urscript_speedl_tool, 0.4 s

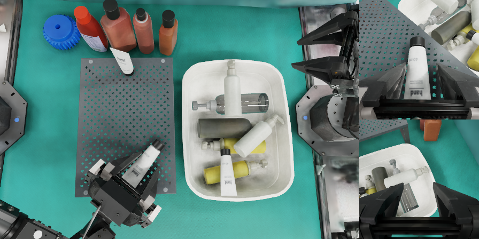R 252 416 207, -68 68 26, 35 -1 94, 45. L -46 536 2, 52 49 70, 78 5 -62, 44. Camera 691, 5 98 18, 100 -5 0

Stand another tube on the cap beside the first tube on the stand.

speedl(in_tool([0.000, 0.000, 0.000, 0.00, 0.00, 0.00]), a=5) # right
rq_move(78) # right
speedl(in_tool([0.000, 0.000, 0.006, -0.02, -0.01, 0.02]), a=5) # left
rq_move(255) # left
